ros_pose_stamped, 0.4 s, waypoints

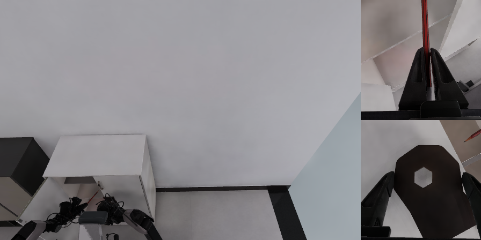R 290 26 237, 71 33 -62, -1 89 45, 77. L 295 203 206, 73 -38 -56, -48 -88 -2, 6. Camera -334 -432 1701, 69 -1 -73, -1 -100 0
right_pose: {position: {x: 0.2900, y: 0.0262, z: 0.2374}, orientation: {x: 0.084, y: 0.897, z: 0.217, w: 0.377}}
right_gripper: {position: 0.0774}
left_pose: {position: {x: 0.2948, y: 0.2034, z: 0.2058}, orientation: {x: 0.855, y: -0.224, z: 0.456, w: 0.105}}
left_gripper: {position: 0.0063}

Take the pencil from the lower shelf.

right_pose: {position: {x: 0.2900, y: 0.0263, z: 0.2375}, orientation: {x: 0.084, y: 0.897, z: 0.217, w: 0.377}}
right_gripper: {position: 0.0363}
left_pose: {position: {x: 0.2271, y: 0.2015, z: 0.3468}, orientation: {x: 0.773, y: -0.306, z: 0.534, w: 0.154}}
left_gripper: {position: 0.0000}
